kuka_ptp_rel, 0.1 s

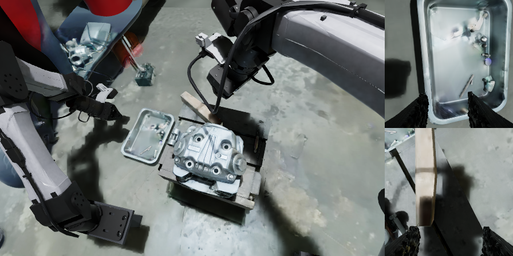R joints 39 121 113 -62 -6 -14, 366 15 454, 20 29 -94, 81 -59 -1, 50. L joints 31 138 76 -26 22 37, 368 458 187, 23 -32 -92, -14 -95 29, 35. Camera 56 -19 849, 41 20 -89, 21 -97 -12

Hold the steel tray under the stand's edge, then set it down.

R: PTP_REL {A1 0.03, A2 0.03, A3 0.09, A4 -0.08, A5 0.02, A6 0.04}
R: GRIP(50.5)
L: PTP_REL {A1 -0.16, A2 -0.69, A3 -0.30, A4 -0.24, A5 -0.21, A6 -0.11}
L: GRIP(35.1)
